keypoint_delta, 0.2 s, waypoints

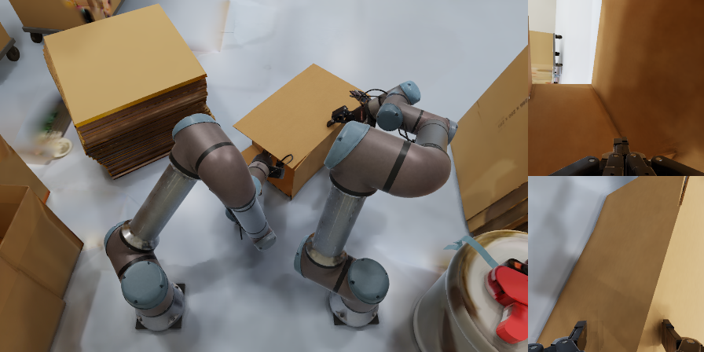R 273 1033 918, -62 76 16, -74 -64 19, 76. L 37 1130 909, 26 39 88, -11 92 -37, 1. Camera 1211, 1 82 57, 100 -1 0

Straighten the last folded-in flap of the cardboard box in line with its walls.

R500500500504502499496497500 L481499491502495502501504499
